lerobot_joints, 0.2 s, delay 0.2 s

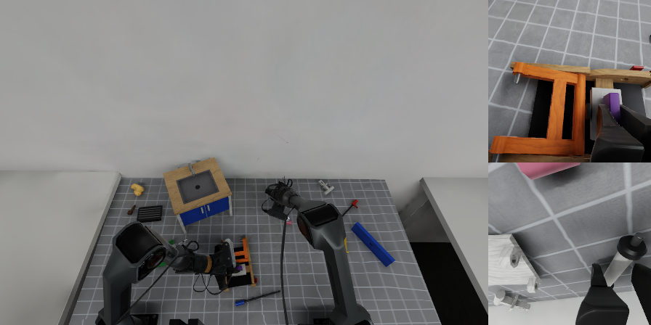R joints 21 135 -87 -39 29 -105, 495 -189 19, 45 -19 -87, 39 92 -1, 34. L joints -41 117 -30 45 -37 -11, 196 4 32, 11 -66 -74, -99 -16 0, 10. Camera -78 -27 965, 63 1 -78, 1 -100 0
{"right_j1.pos": 21.1, "right_j2.pos": 134.9, "right_j3.pos": -87.2, "right_j4.pos": -39.3, "right_j5.pos": 29.0, "right_j6.pos": -105.3, "right_grip.pos": 34, "left_j1.pos": -40.8, "left_j2.pos": 117.5, "left_j3.pos": -30.4, "left_j4.pos": 45.2, "left_j5.pos": -36.6, "left_j6.pos": -11.4, "left_grip.pos": 10}

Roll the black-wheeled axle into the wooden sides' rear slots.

{"right_j1.pos": 20.7, "right_j2.pos": 135.2, "right_j3.pos": -88.1, "right_j4.pos": -39.3, "right_j5.pos": 29.1, "right_j6.pos": -105.1, "right_grip.pos": 35, "left_j1.pos": -40.8, "left_j2.pos": 117.5, "left_j3.pos": -30.4, "left_j4.pos": 45.2, "left_j5.pos": -36.6, "left_j6.pos": -11.4, "left_grip.pos": 0}
